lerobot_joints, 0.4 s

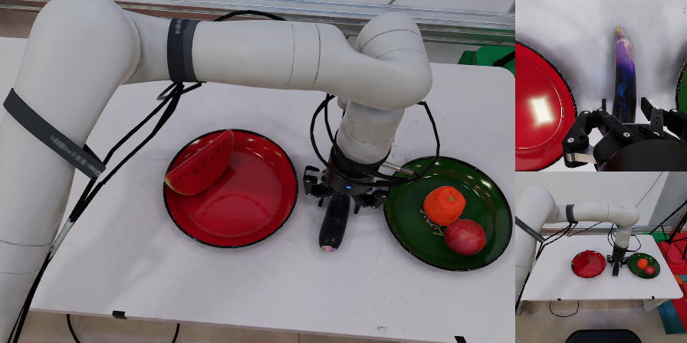R joints -137 -89 -32 -65 -50 -81 74, 572 -81 24, 4 2 -100, 37 -93 0, 61. Camera 178 -181 801, 41 29 -87, 58 -82 0
{"j1.pos": -137.5, "j2.pos": -89.0, "j3.pos": -32.1, "j4.pos": -65.5, "j5.pos": -50.3, "j6.pos": -80.9, "j7.pos": 73.7, "grip.pos": 69}

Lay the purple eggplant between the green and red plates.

{"j1.pos": -132.0, "j2.pos": -89.7, "j3.pos": -29.6, "j4.pos": -62.9, "j5.pos": -46.7, "j6.pos": -87.6, "j7.pos": 73.0, "grip.pos": 73}
